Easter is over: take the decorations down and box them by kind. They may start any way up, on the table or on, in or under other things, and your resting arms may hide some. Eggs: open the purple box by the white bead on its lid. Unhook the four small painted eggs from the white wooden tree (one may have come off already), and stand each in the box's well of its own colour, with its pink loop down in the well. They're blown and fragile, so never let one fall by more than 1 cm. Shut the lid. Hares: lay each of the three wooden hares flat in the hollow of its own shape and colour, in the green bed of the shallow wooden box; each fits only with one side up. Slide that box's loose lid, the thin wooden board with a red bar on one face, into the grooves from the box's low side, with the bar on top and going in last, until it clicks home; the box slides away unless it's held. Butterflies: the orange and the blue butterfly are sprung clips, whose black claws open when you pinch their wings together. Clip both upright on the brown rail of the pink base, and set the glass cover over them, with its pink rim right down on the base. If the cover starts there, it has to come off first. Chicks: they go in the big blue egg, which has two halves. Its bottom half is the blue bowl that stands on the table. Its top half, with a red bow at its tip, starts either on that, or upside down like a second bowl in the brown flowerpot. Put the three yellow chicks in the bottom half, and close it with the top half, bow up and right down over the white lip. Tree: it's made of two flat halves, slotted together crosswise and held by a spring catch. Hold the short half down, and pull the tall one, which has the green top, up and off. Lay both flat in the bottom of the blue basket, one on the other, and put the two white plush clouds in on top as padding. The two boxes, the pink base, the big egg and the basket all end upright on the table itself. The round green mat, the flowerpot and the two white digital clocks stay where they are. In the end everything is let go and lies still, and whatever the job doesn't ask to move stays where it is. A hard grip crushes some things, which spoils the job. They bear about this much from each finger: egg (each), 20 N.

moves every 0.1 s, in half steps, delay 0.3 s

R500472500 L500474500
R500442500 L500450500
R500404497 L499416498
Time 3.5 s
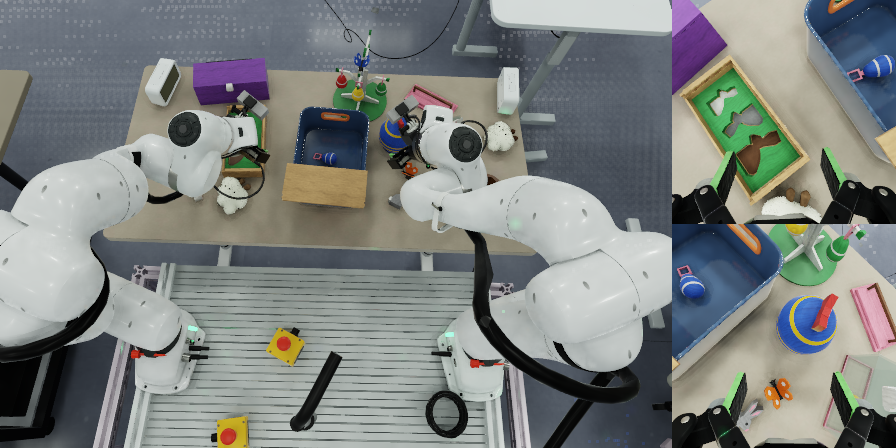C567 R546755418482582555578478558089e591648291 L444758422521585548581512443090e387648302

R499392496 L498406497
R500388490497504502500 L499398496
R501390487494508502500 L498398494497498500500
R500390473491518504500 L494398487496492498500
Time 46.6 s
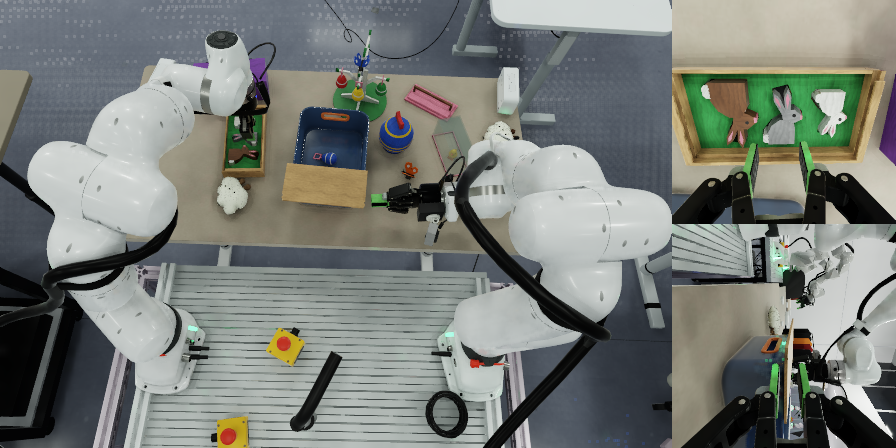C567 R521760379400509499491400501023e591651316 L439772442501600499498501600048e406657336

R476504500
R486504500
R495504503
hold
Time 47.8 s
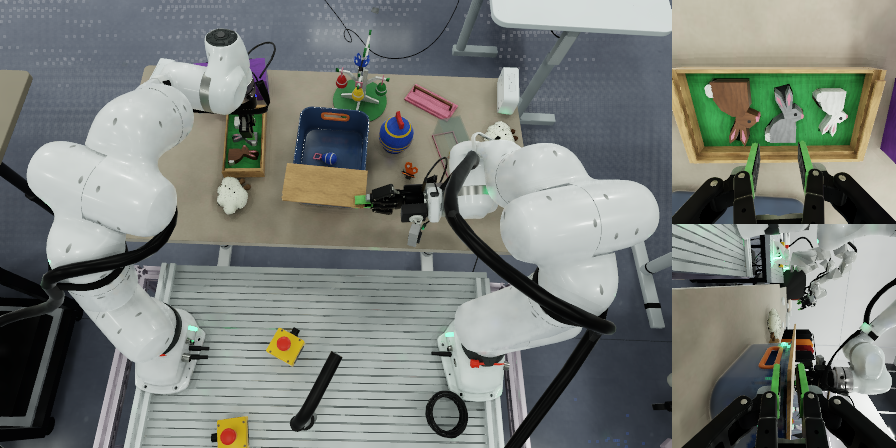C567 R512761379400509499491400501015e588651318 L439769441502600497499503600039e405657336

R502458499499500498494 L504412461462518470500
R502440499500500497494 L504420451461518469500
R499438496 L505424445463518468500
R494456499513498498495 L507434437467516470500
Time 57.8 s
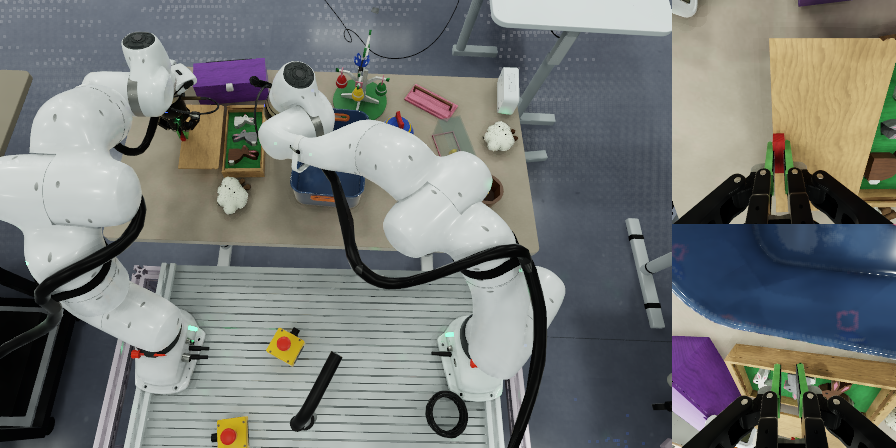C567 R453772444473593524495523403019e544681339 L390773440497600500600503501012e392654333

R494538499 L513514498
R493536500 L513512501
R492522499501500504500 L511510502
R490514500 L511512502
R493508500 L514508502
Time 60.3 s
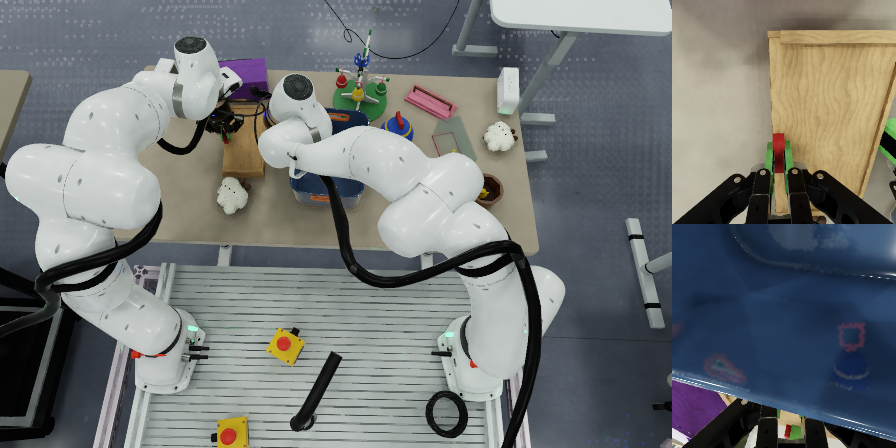C567 R451780443472593524494524403019e542685341 L421776440500600499600500501013e399656336

L510502500
L510502500
L510502500
L510502500
L510502500
L510502500
L510502500
L510502500
L504500499502500499525
R500500500 L500498500502500499525
R504490499 L500498500502500499524
R515482504 L497500500499500498514
R518466505 L496480498500500500505
R517458500 L496458501
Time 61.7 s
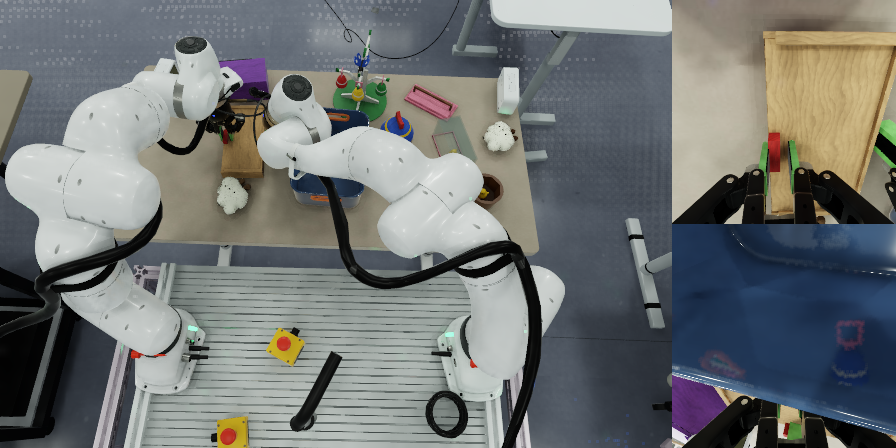C567 R450780443472593524495524403019e542684340 L421776440500600500600500501028e399655336

R514456500 L496440505
R514460500 L494442509501498502500
R513482501 L497448541508496501500
R511496502 L500448566514494502500
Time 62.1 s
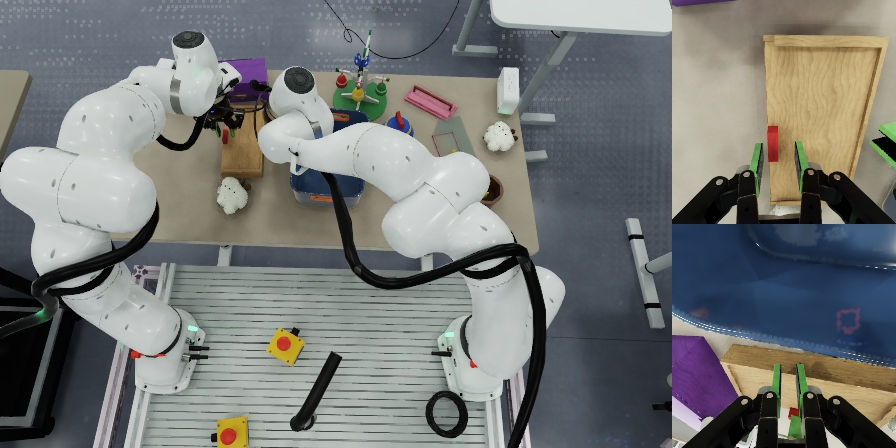C567 R451773443471593524494524403019e543681339 L421770440501600500600499501038e398655334

R511506505 L501452585517492503500
R509502506 L503462591517492503500
R508500504 L503470591516494501500
R508502504 L502474587514494502500
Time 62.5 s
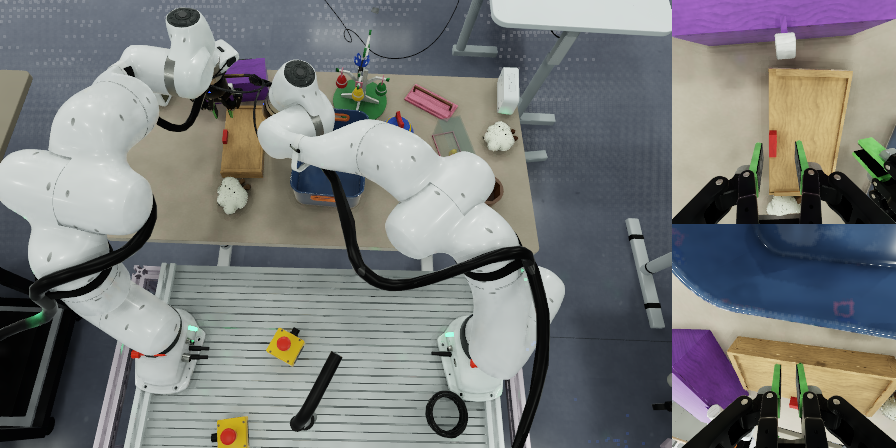C567 R452769443472593524494523403019e545679338 L422758450500600508600500504038e397654334

R507502503 L500492566511494502500
R504500502 L498508550508496501500
L494512523
L495504511
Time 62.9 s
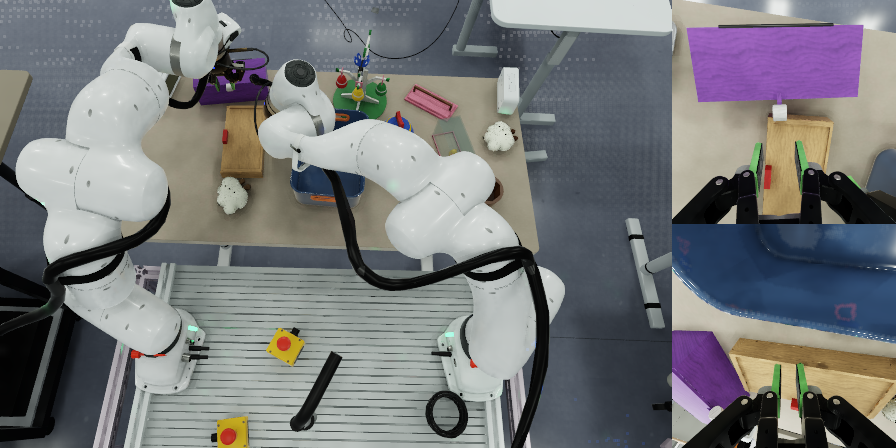C567 R453769443472593524494524403019e545679338 L423752467498598519600500509038e401658341

hold
hold
hold
hold
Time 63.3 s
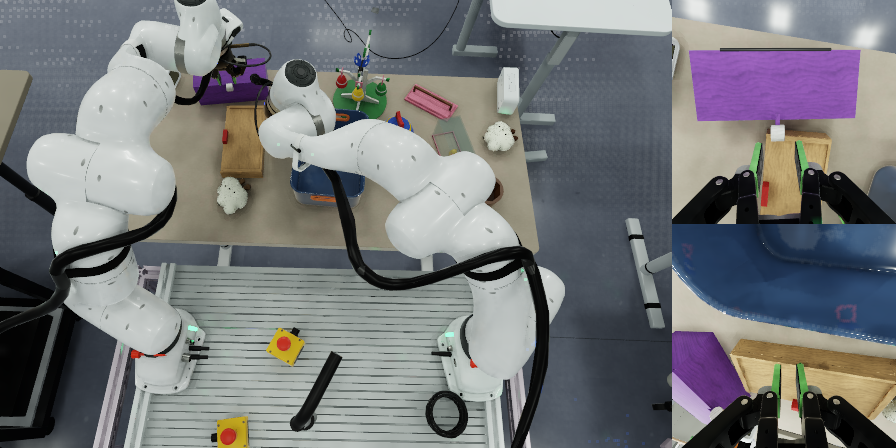C567 R453769444472593524494524403019e545679338 L423753472497598522599500511038e402660344

L497520502497502500500
L496540508
L496548512
L499540513
L502524506
L499520506
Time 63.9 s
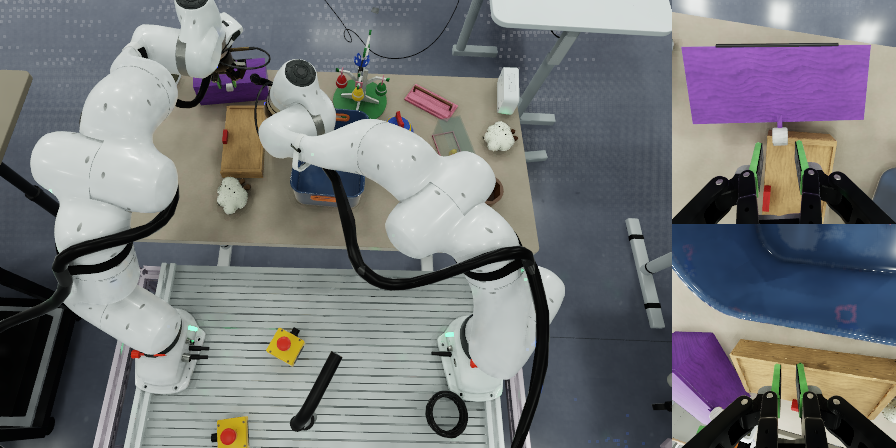C567 R453769444472593524494524403019e545679338 L422758473498598520600500510038e403661346

L499512506
L500506503
hold
hold
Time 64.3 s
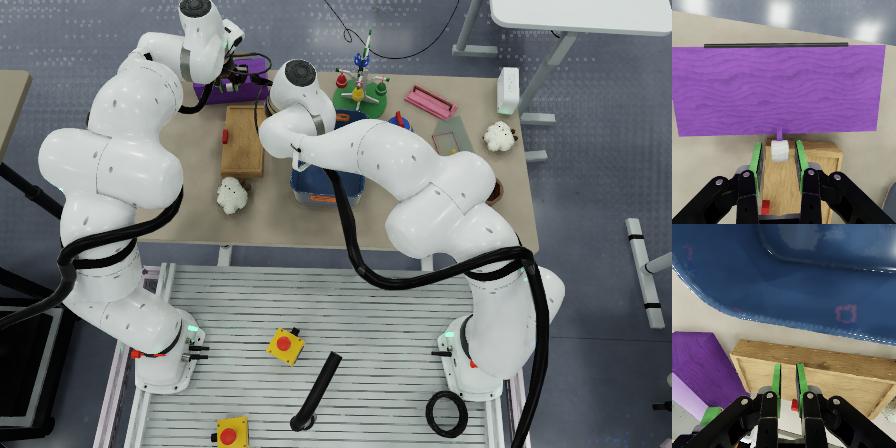C567 R453769444472593524494524403019e545679338 L422764474498598520600500510038e404663348

L501500502502500499462
L501498502502500499462
L500500500500500500466
L500500500500500500476
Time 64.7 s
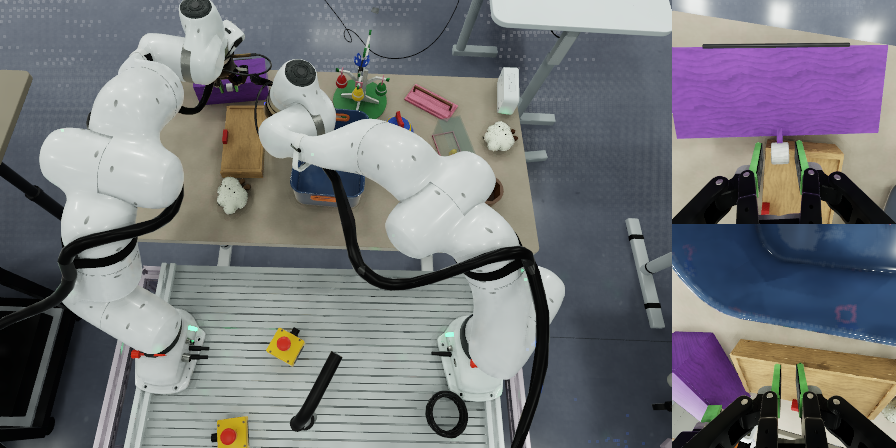C567 R453769444472593524494524403019e545679338 L422764474498598520600500510036e404663349

L500500500500500500481
L500500500500500500481
L498476504503500500482
L497454507508500501490
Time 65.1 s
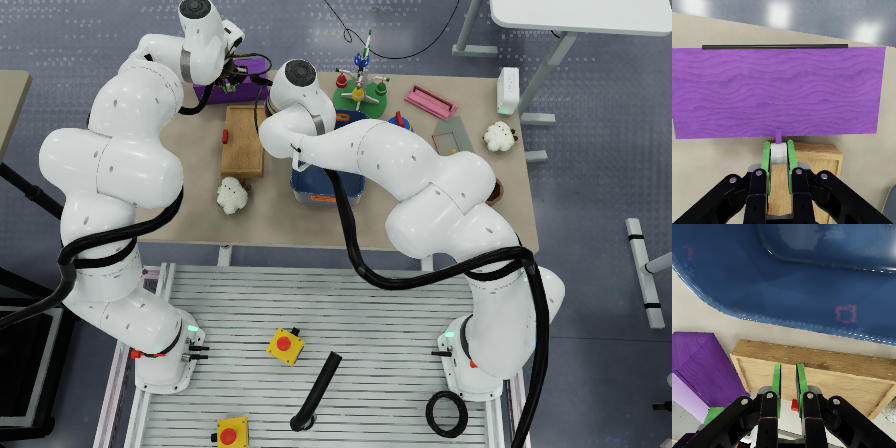C567 R453769444472593524494524403019e545679338 L423764474498598521600500510019e404663349

L497434517511500502490
L498438521511500502490
L497448531510498500490
L496448539511498502490
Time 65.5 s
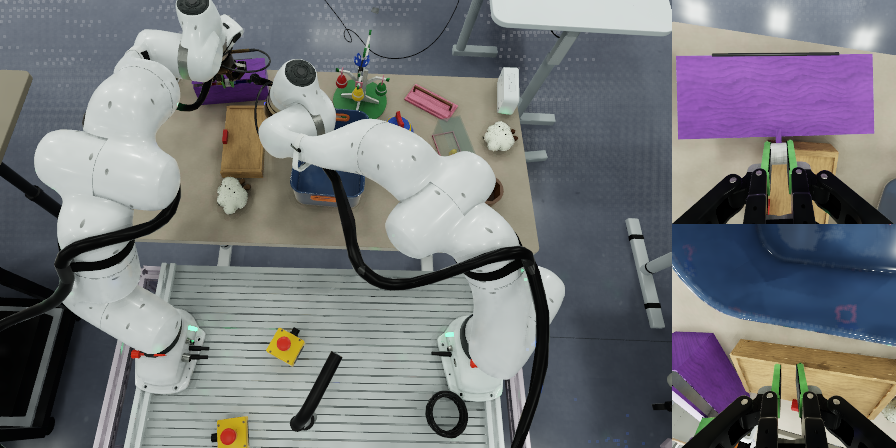C567 R453769444472593524494524403019e545679338 L422758476498597524600500509019e403662347

L496452547511500502490
L494460551511500502490
L494468558511500502490
L495472562511500502490
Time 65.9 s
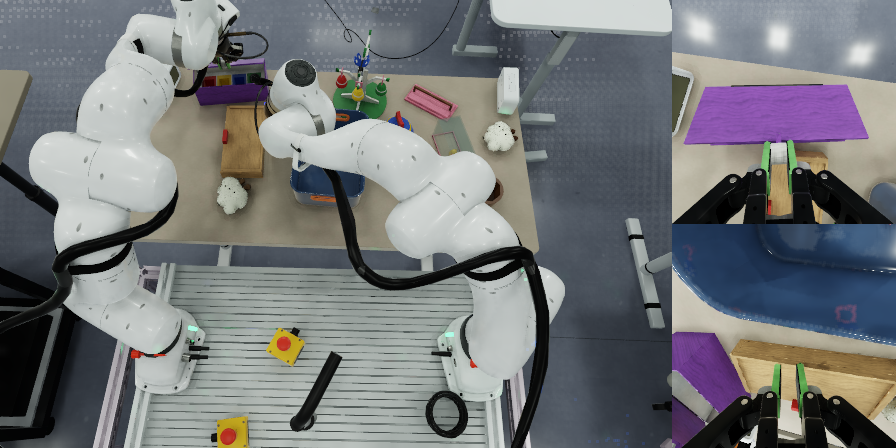C567 R453769444472593524494524403019e545679338 L422746482497595532600500510019e403661346

L494482565511500502490
L493488566511500502490
L494498568511500502490
L495504569510500500490
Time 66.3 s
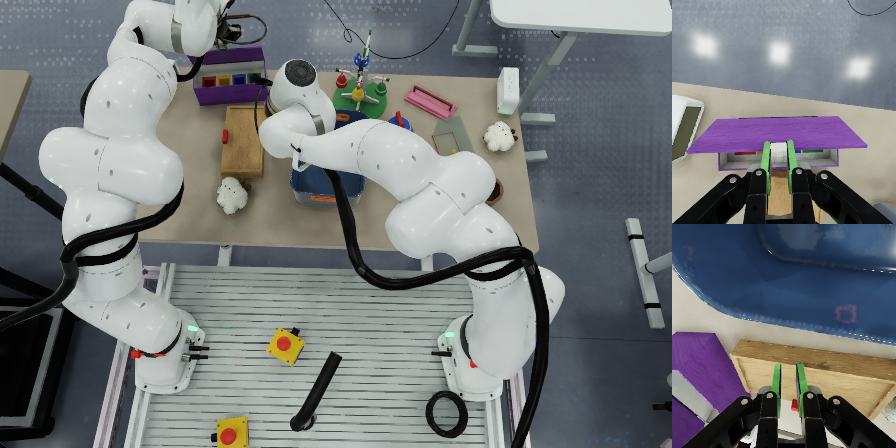C567 R453769444472593524494524403019e545679338 L420740494496592539600500510019e404665351

L495512562510500500490
L496516554510500500490
L500510527506500501490
L501504509
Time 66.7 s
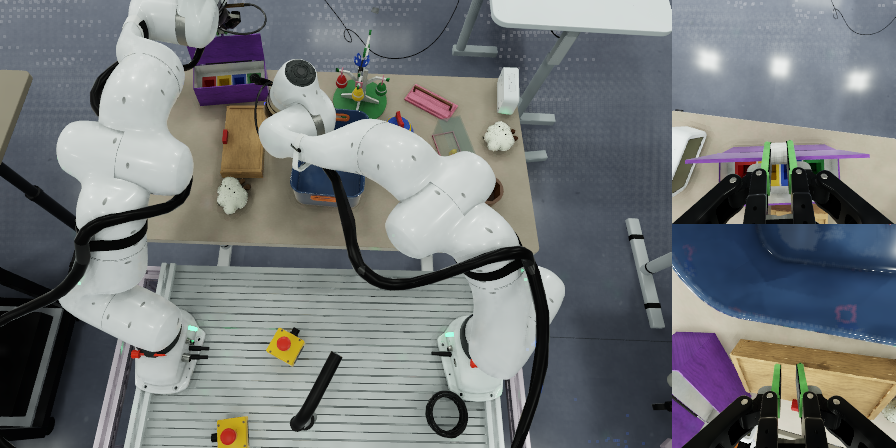C567 R453769444472593524494524403019e545679338 L419740507495589546599500510019e405672359

hold
hold
hold
R510476490495504493531 L502498499500500500517
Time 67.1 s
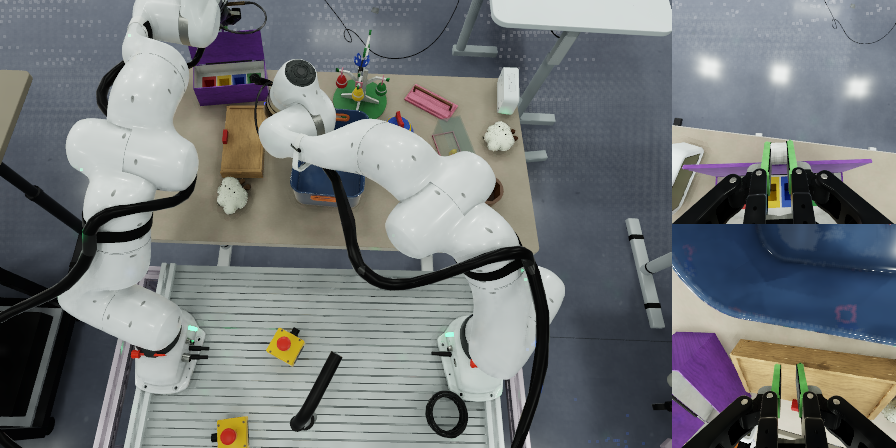C567 R453769444472593524494524403019e545679338 L418742512495587549599500510019e406676363

R522452482490508490531 L503498500500500500517
R547428469485514482528 L502498499500500500517
R565430464481518477518 L500500500500500500508
R588456458478522469509 L499484491
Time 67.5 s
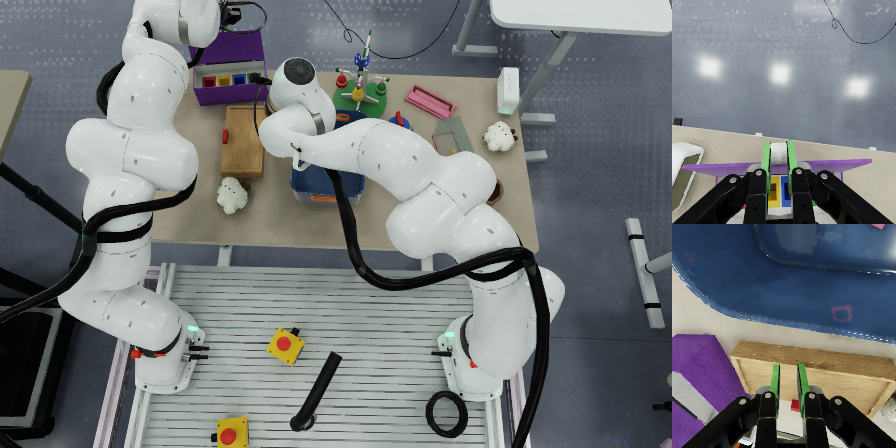C567 R454766442475594523493522403027e545678338 L419742512495587549599500510023e406676363

R595476455477524467500 L502468482
R601512459477526464500 L502460474
R596530462480524465500 L500464476
R579556469484520467500 L499486488
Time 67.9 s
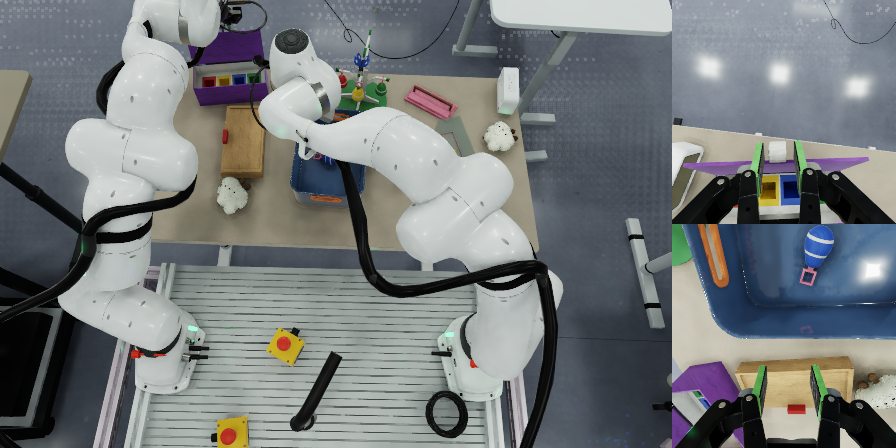C567 R470754434496599510482509402050e549672333 L419740511495587549600500510036e406675362

R562570476488518472500
R538570485491514480500 L500504503
R524556493494508487500
R508524497498502494500
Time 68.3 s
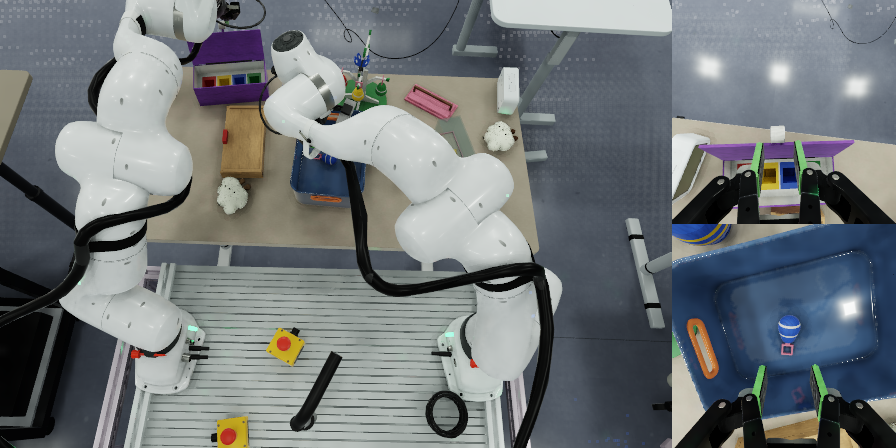C567 R489762426521598494466502406050e548673334 L419734508495587549600500510036e405671358

R500504500
R496496501
hold
hold
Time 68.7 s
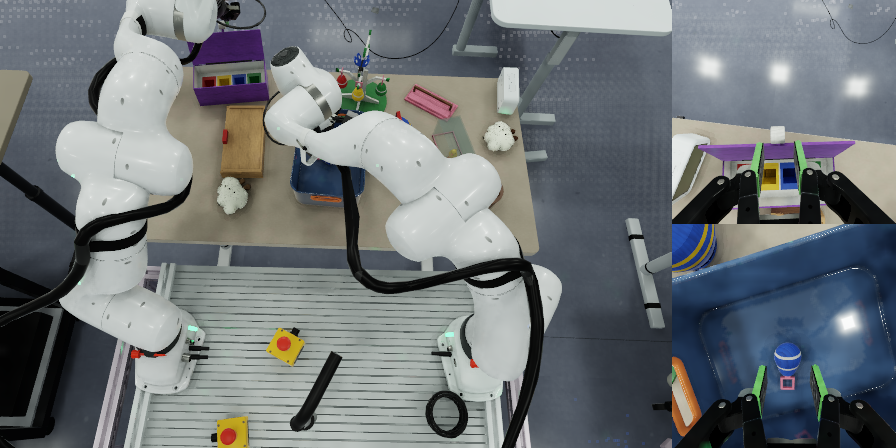C567 R494772424529595489462501408050e545677336 L419734508495587549600500510036e405671358

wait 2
R506520498500502503500
R513540498
R513546498
R509536496
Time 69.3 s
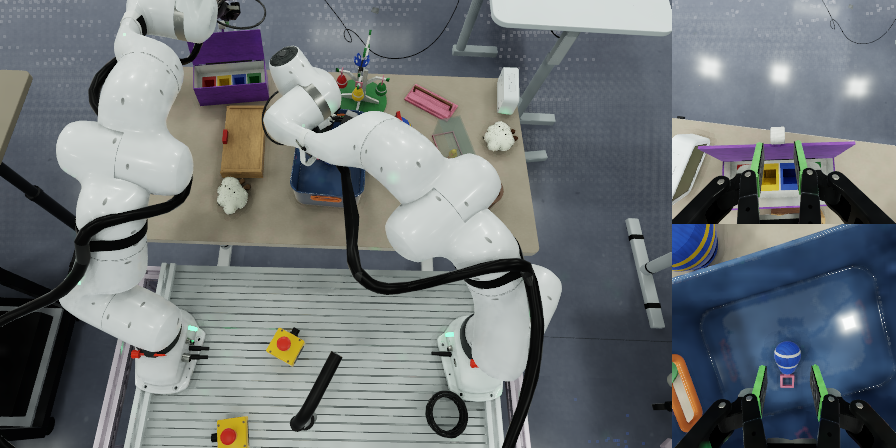C567 R494772424529595490462501408050e545677336 L419734508495587549599500510036e405671358

R504524495
R503524498
R500512500e490504492
R497504500e490504492
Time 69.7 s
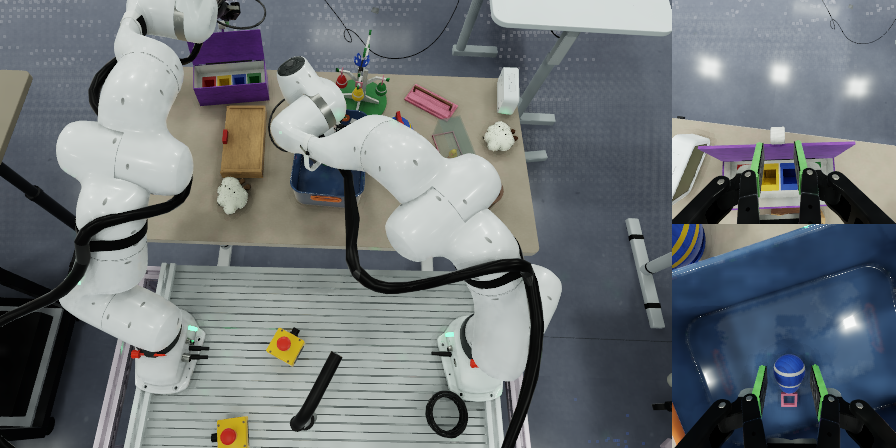C567 R497780424528595489461501408050e545677336 L419734508495587549599500510036e405671358

hold
hold
hold
hold
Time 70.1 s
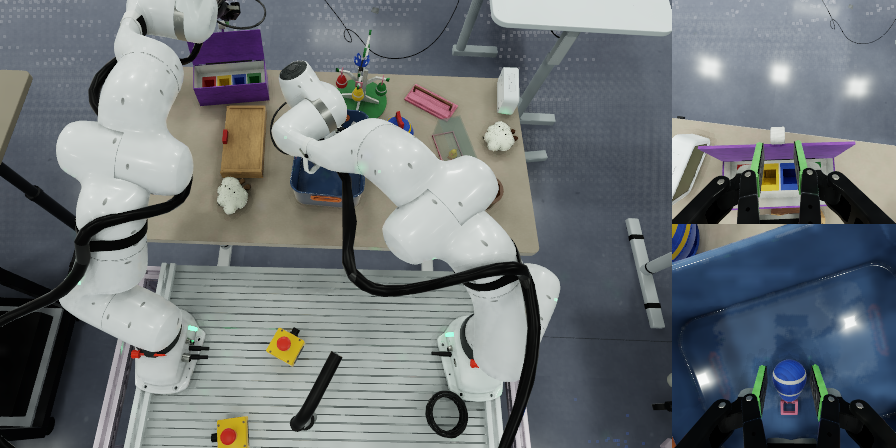C567 R497782423528595489461501408050e544677335 L419734508495587549599500510036e405671358

hold
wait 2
R500500500500500500486
R500500500500500500486
R500500500500500500488
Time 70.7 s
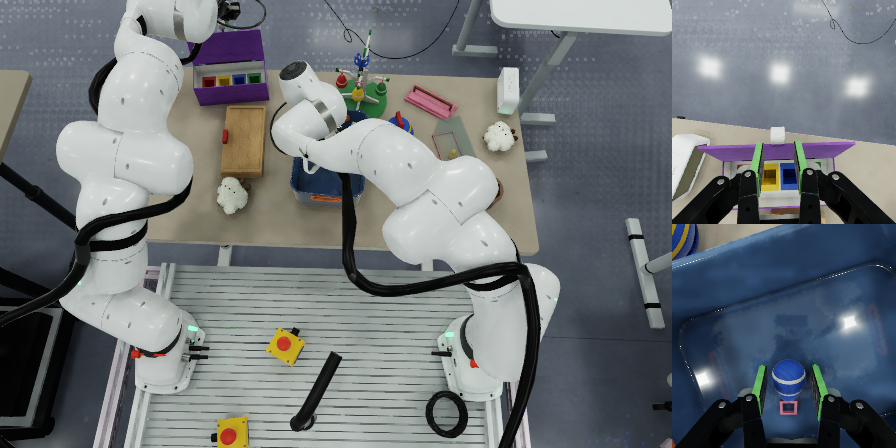C567 R497782423528595489461501408050e544677335 L419734508495587549599500510036e405671358

hold
hold
hold
hold
